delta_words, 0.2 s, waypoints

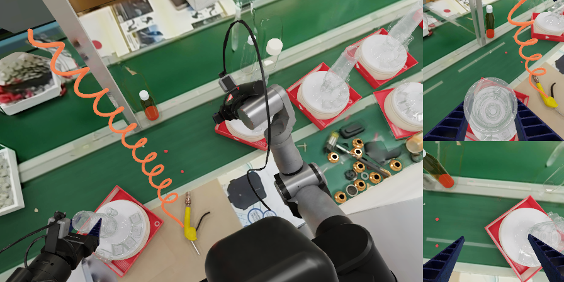R 58 887 463, -31 82 48, 83 -1 56, 103. L -341 825 79, 16 62 77, 98 0 -20, 57. Camera 1134, 0 94 35, 100 0 0

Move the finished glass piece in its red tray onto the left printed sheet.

L left 2 up 18 near 1 tipaway 0 close 40
